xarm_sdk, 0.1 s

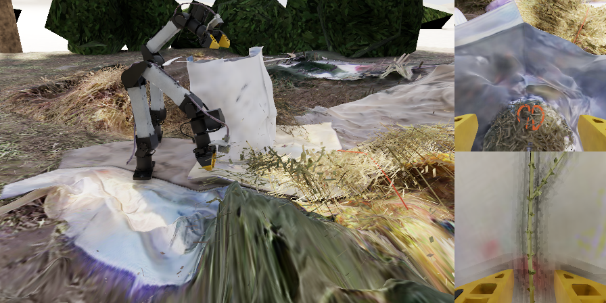R 261 -346 61, 27 -8 -96, -27 -96 1, 28. L 328 77 484, 70 -55 -45, -61 -79 1, 75. Camera 210 -1986 628, 7 95 -29, 100 -7 1
right.set_servo_cartesian([260.5, -346.3, 61.3, 179.4, -16.2, -15.4])
right.set_gripper_position(257)
left.set_servo_cartesian([327.9, 77.4, 484.1, 179.2, -63.0, -36.9])
left.set_gripper_position(678)

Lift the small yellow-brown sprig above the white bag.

right.set_gripper_position(223)
left.set_servo_cartesian([328.0, 77.4, 483.9, 179.2, -63.0, -36.9])
left.set_gripper_position(681)
